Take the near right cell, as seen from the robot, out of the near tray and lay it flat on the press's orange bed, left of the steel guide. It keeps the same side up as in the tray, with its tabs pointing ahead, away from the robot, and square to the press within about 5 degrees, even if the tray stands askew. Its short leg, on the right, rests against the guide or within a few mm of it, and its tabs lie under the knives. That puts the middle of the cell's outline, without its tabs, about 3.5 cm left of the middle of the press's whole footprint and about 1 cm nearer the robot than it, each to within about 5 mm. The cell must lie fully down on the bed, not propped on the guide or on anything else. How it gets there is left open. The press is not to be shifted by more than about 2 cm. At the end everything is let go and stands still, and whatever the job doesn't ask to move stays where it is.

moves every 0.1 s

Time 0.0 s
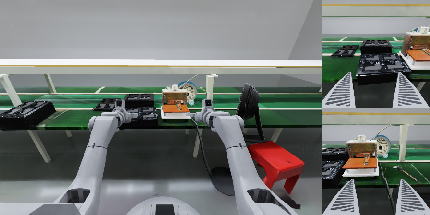C528 R566614446500542591600498501119e556597288 L447616446497542591600501503119e441597288 E500527

R498501498500499500460 E499498
R496500496499497499460
R490502490498494498460
R485504486497491497463
R480507480496487496472
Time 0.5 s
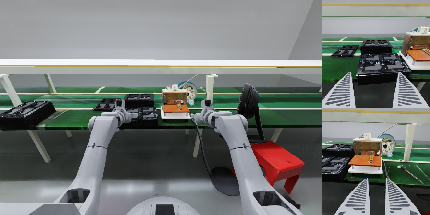C528 R561614442492545589599496512040e561598287 L447616446497542591600501503119e441597288 E500527

R477508476495484494494
R473510469494481493500
R470511465493479492500
R468512462493477491500
R467511461493476490500
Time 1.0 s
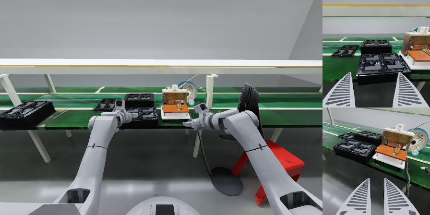C528 R543620425466557575587487549036e579598286 L447616446497542591600501503119e441597288 E500527

R468509462493475490500
R468508463493475491500
R469506464493476491500
R467505465494476491500
R467504467494475491500
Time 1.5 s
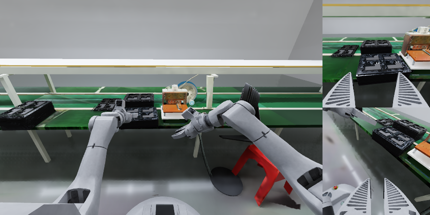C528 R523627403448573545553486584036e594588293 L447616446497542591600501503119e441597288 E500527

R467504467494475491500
R468501469495476491500
R467500470495476492500
R469499475496478493500
R470499478497480494500
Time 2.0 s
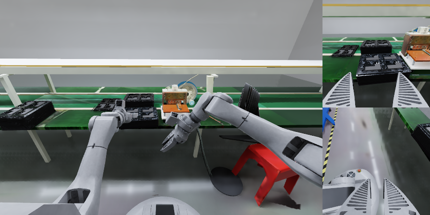C528 R507632385447584514515493599036e595578305 L447616446497542591600501503119e441597288 E500527

R473499480497483495500e490475526
R476499482497485495500e490474524
R482495491499489496500
R483496490499490498500
R488499491499493499500
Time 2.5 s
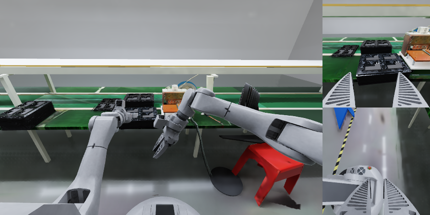C528 R495633375453588496490499599036e589569315 L447616446497542591600501503119e441597288 E500527

R492500496500496499500e500484510
R496500498e503485508
R501494506
R500497502
hold
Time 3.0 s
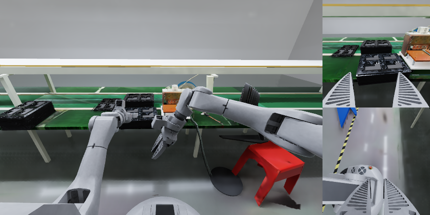C528 R494634374454589495487499599036e589565317 L447616446497542591600501503119e441597288 E500527

hold
B505501501
B510502501
B515502500
B519503500
B521504500
B521504500
B522504500
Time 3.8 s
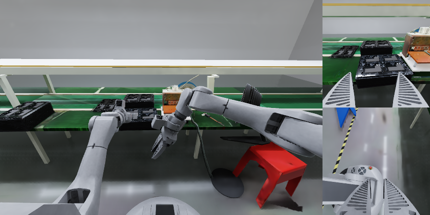C528 R494634374454588495487499599036e589565317 L447616446497542591600501503119e441597288 E500527

B522504500
B522504500
B522504500
B522504500
B522504500
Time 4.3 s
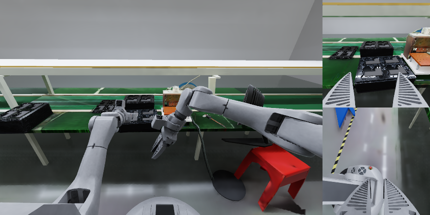C528 R494634374454588495487499599036e589565317 L447616446497542591600501503119e441597288 E500527

B522504500
B522505500
B522505500
B522505500
B522504500
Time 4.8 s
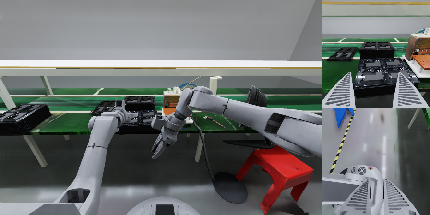C528 R494634374454588495487499599036e589565317 L447616446497542591600501503119e441597288 E500527

B522504500
B522504500
B522504500
B522504500
B521504500
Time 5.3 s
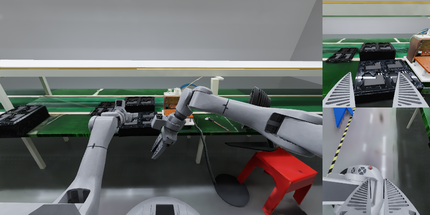C528 R494634374454588495487499599036e589565317 L447616446497542591600501503119e441597288 E500527

B521505500
B521505500
B522505500
B522504500
B522504500
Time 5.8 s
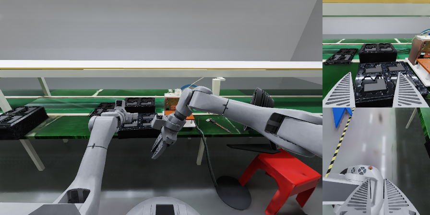C528 R494634374454588495487499599036e589565317 L447616446497542591600501503119e441597288 E500527

B522504500
B522504500
B522504500
B522504500
B522504500
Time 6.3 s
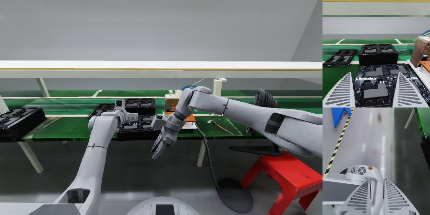C528 R494634374454588495487499599036e589565317 L447616446497542591600501503119e441597288 E500527

B522505500
B522505500
B522505500
B522504500
B522504500
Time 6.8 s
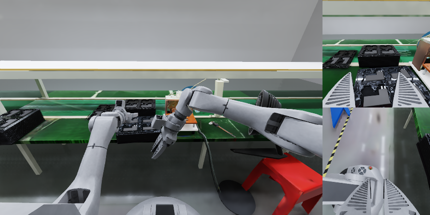C528 R494634374454588495487499599036e589565317 L447616446497542591600501503119e441597288 E500527

B522504500
B522504500
B522504500
B522504500
B522504500
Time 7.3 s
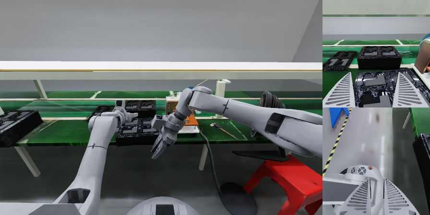C528 R494634374454588495487499599036e589565317 L447616446497542591600501503119e441597288 E500527

B522505500
B522505500
B521505500
B521504500
B521504500
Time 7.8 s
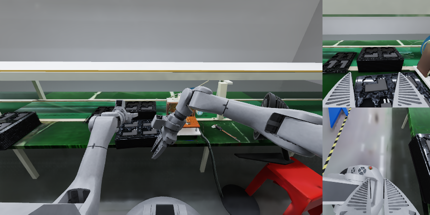C528 R494634374454588495487499599036e589565317 L447616446497542591600501503119e441597288 E500527

B522504500
B522504500
B522504500
B522504500
B522504500
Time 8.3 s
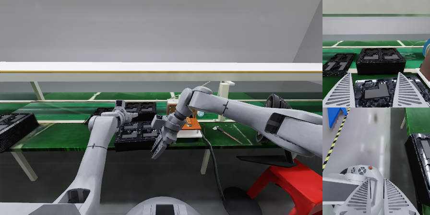C528 R494634374454588495487499599036e589565317 L447616446497542591600501503119e441597288 E500527

B522505500
B522505500
B522505500
B522504500
B522504500
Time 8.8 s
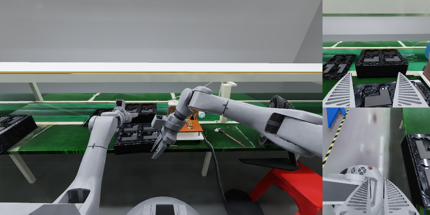C528 R494634374454588495487499599036e589565317 L447616446497542591600501503119e441597288 E500527

B522504500
B522504500
B522504500
B522504500
B522504500
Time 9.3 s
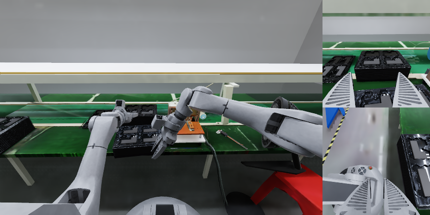C528 R494634374454588495487499599036e589565317 L447616446497542591600501503119e441597288 E500527

B522505500
B522505500
B522505500
B522504500
B522504500
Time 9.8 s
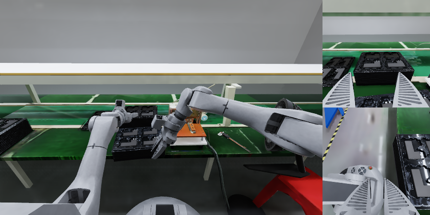C528 R494634374454588495487499599036e589565317 L447616446497542591600501503119e441597288 E500527

B521504500
B521504500
B521504500
B522504500
B522504500
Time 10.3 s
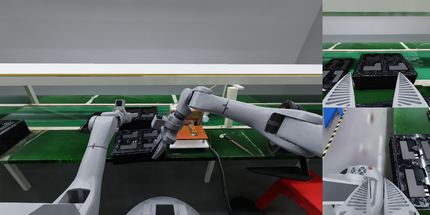C528 R494634374454588495487499599036e589565317 L447616446497542591600501503119e441597288 E500527

B522505500
B522505500
B522505500
B522504500
B522504500
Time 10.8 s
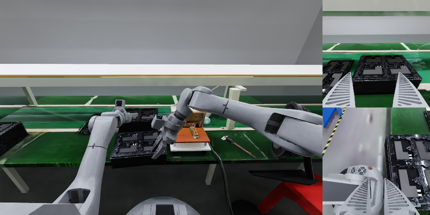C528 R494634374454588495487499599036e589565317 L447616446497542591600501503119e441597288 E500527

B522504500
B522504500
B522504500
B522504500
B522504500
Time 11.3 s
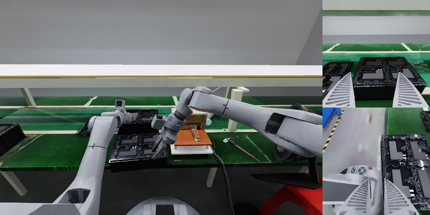C528 R494634374454588495487499599036e589565317 L447616446497542591600501503119e441597288 E500527

B522505500
B522505500
B522505500
B522504500
B522504500
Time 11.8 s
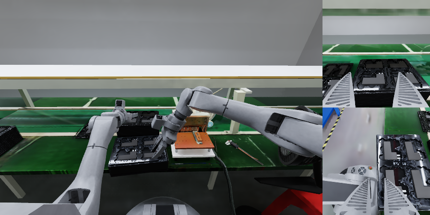C528 R494634374454588495487499599036e589565317 L447616446497542591600501503119e441597288 E500527

B522504500
B522504500
B522504500
B522504500
B522504500
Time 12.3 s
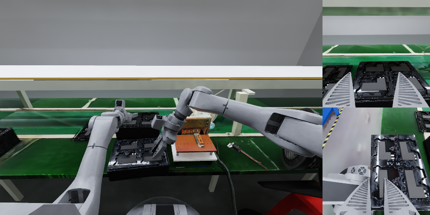C528 R494634374454588495487499599036e589565317 L447616446497542591600501503119e441597288 E500527

B522505500
B521505500
B521505500
B517504500
B512503500
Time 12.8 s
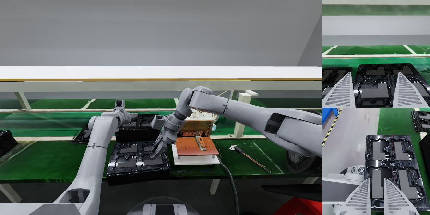C528 R494634374454588495487499599036e589565317 L447616446497542591600501503119e441597288 E500527

B507502500
hold
hold
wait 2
R499505499
R498510499
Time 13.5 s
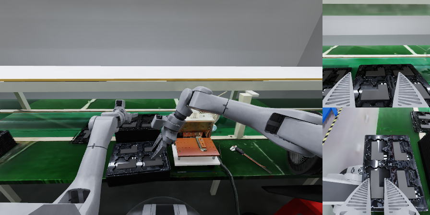C528 R493634374454588495487499599036e589565317 L447616446497542591600501503119e441597288 E500527

R496517496
R495522495e498502500
R496520496e499499501
R497510500
R498504501
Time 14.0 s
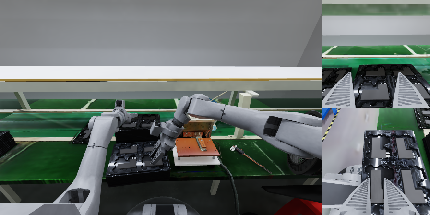C528 R492642373454589495487499599036e589566316 L447616446497542591600501503119e441597288 E500527

R498502498
R499502498
R499502498
R499502498
R499502498
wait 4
R499502499
R499505498
R499507498
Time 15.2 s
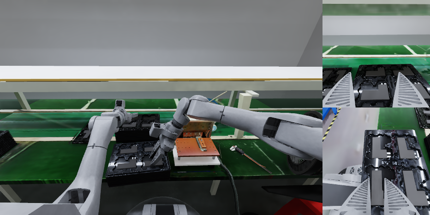C528 R491644372454588495487499599036e589567316 L447616446497542591600501503119e441597288 E500527

R500507500
R500505501e499496503
R501504501e500495503
R501500503
R502501502
